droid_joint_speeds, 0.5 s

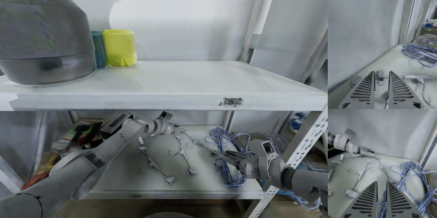R joints -88 -28 31 -151 37 -57 13, 453 -261 136, 80 29 -52, 34 -94 0, 24. L joints 7 11 39 -55 -19 23 -30, 746 -85 58, 55 -67 -49, -77 -63 0, 39. Base. Camera 34 23 617, 87 0 -50, 0 -100 0

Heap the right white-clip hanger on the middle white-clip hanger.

[0.00, 0.00, 0.00, 0.00, 0.00, 0.00, 0.00, 0.78, -0.14, -0.26, 0.05, 0.74, 0.03, -0.45, 0.00, 0.69, 0.000, 0.000, 0.000]
